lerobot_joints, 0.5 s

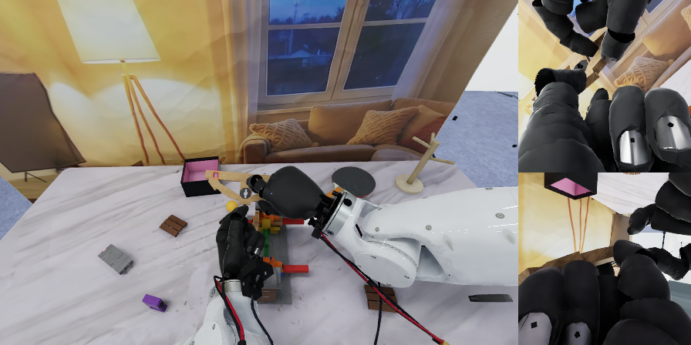R joints 10 -51 -52 -106 -1 9 -55, 457 0 267, 23 68 -69, -80 -27 -54, 13, tips -50 -119 188, -40 -138 195, -50 -116 104, -25 -109 113, -14 -106 107. L joints 82 -70 -29 -110 -46 -33 70, 443 31 246, 83 -9 55, 56 1 -83, 20, tips -18 124 206, -7 139 204, -23 116 122, -2 109 119, 11 106 112. Camera 164 -9 619, 72 1 -69, 0 -100 -2
{"right_j1.pos": 9.7, "right_j2.pos": -50.6, "right_j3.pos": -52.2, "right_j4.pos": -106.4, "right_j5.pos": -1.4, "right_j6.pos": 9.1, "right_j7.pos": -54.7, "right_grip.pos": 14, "right_thumb_x.pos": -50.2, "right_thumb_y.pos": -118.5, "right_thumb_z.pos": 188.0, "right_index_x.pos": -39.8, "right_index_y.pos": -138.2, "right_index_z.pos": 195.0, "right_middle_x.pos": -49.7, "right_middle_y.pos": -115.8, "right_middle_z.pos": 103.6, "right_ring_x.pos": -25.5, "right_ring_y.pos": -108.8, "right_ring_z.pos": 112.7, "right_little_x.pos": -14.1, "right_little_y.pos": -106.5, "right_little_z.pos": 107.3, "left_j1.pos": 81.8, "left_j2.pos": -69.6, "left_j3.pos": -29.4, "left_j4.pos": -109.5, "left_j5.pos": -46.1, "left_j6.pos": -32.8, "left_j7.pos": 69.7, "left_grip.pos": 21, "left_thumb_x.pos": -18.2, "left_thumb_y.pos": 123.8, "left_thumb_z.pos": 205.9, "left_index_x.pos": -6.7, "left_index_y.pos": 139.2, "left_index_z.pos": 204.4, "left_middle_x.pos": -23.3, "left_middle_y.pos": 116.1, "left_middle_z.pos": 121.6, "left_ring_x.pos": -2.4, "left_ring_y.pos": 109.4, "left_ring_z.pos": 119.2, "left_little_x.pos": 11.3, "left_little_y.pos": 106.2, "left_little_z.pos": 111.6}

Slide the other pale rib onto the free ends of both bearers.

{"right_j1.pos": 9.7, "right_j2.pos": -50.6, "right_j3.pos": -52.2, "right_j4.pos": -106.4, "right_j5.pos": -1.4, "right_j6.pos": 9.1, "right_j7.pos": -54.7, "right_grip.pos": 0, "right_thumb_x.pos": -50.9, "right_thumb_y.pos": -118.0, "right_thumb_z.pos": 188.2, "right_index_x.pos": -39.8, "right_index_y.pos": -138.3, "right_index_z.pos": 195.0, "right_middle_x.pos": -49.8, "right_middle_y.pos": -115.8, "right_middle_z.pos": 103.6, "right_ring_x.pos": -25.5, "right_ring_y.pos": -108.8, "right_ring_z.pos": 112.7, "right_little_x.pos": -14.1, "right_little_y.pos": -106.4, "right_little_z.pos": 107.4, "left_j1.pos": 80.8, "left_j2.pos": -71.2, "left_j3.pos": -31.9, "left_j4.pos": -108.9, "left_j5.pos": -47.6, "left_j6.pos": -30.2, "left_j7.pos": 68.4, "left_grip.pos": 14, "left_thumb_x.pos": -17.6, "left_thumb_y.pos": 124.4, "left_thumb_z.pos": 205.5, "left_index_x.pos": -6.1, "left_index_y.pos": 137.4, "left_index_z.pos": 203.1, "left_middle_x.pos": -23.3, "left_middle_y.pos": 116.1, "left_middle_z.pos": 121.6, "left_ring_x.pos": -2.4, "left_ring_y.pos": 109.4, "left_ring_z.pos": 119.2, "left_little_x.pos": 11.2, "left_little_y.pos": 106.3, "left_little_z.pos": 111.5}
